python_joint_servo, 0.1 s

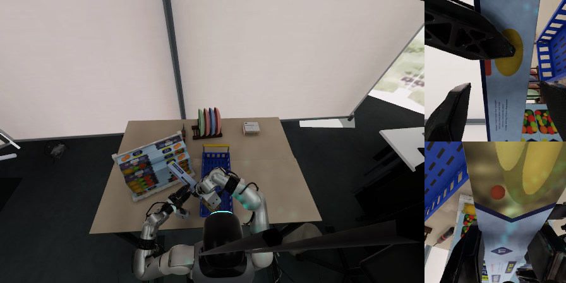R joints -143 -23 93 35 -2 -70 47, 252 87 233, 26 24 -93, -69 72 -1, 33. L joints 0 54 26 -28 16 -34 -25, 265 129 225, 70 -71 -1, -1 1 -100, 61. Camera -87 48 1020, 62 -3 -79, -3 -100 2
right.servo_j([-2.491, -0.399, 1.626, 0.611, -0.032, -1.230, 0.816])
right.gripper.move(0.033)
left.servo_j([-0.007, 0.944, 0.450, -0.497, 0.271, -0.591, -0.437])
left.gripper.move(0.061)

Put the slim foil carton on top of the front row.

right.gripper.move(0.022)
left.servo_j([-0.017, 0.951, 0.442, -0.490, 0.266, -0.592, -0.436])
left.gripper.move(0.023)
